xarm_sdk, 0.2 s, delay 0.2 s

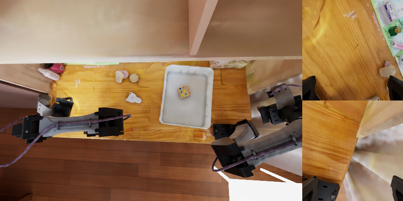R 110 -428 392, 44 -3 -90, 33 -92 20, 83. L 90 455 387, 59 18 -79, 76 -44 47, 81. Camera 6 -8 1037, 18 11 -98, 3 -99 -10
right.set_servo_cartesian([109.5, -428.4, 392.2, 167.4, -23.3, 25.0])
right.set_gripper_position(791)
left.set_servo_cartesian([90.3, 455.4, 387.0, 149.1, -23.6, 73.2])
left.set_gripper_position(766)

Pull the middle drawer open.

right.set_servo_cartesian([116.8, -366.8, 358.1, 175.8, -19.6, 33.1])
right.set_gripper_position(760)
left.set_servo_cartesian([50.9, 459.0, 360.3, 148.8, -9.5, 89.0])
left.set_gripper_position(692)
